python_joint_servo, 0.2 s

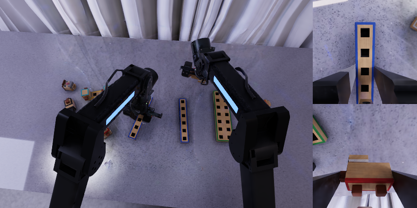R joints 11 146 125 -45 15 26, 580 -173 72, 44 -15 -89, 30 95 -2, 74. L joints -24 142 115 -73 1 -4, 389 79 42, -17 7 -98, 32 95 1, 31. Camera 150 -6 709, 42 3 -91, 2 -100 -2
right.servo_j([0.200, 2.540, 2.173, -0.783, 0.260, 0.446])
right.gripper.move(0.074)
left.servo_j([-0.424, 2.484, 1.998, -1.270, 0.023, -0.077])
left.gripper.move(0.031)

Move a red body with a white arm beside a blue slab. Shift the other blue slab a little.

right.servo_j([0.244, 2.531, 2.182, -0.842, 0.359, 0.671])
right.gripper.move(0.061)
left.servo_j([-0.403, 2.458, 1.960, -1.247, 0.047, -0.183])
left.gripper.move(0.018)
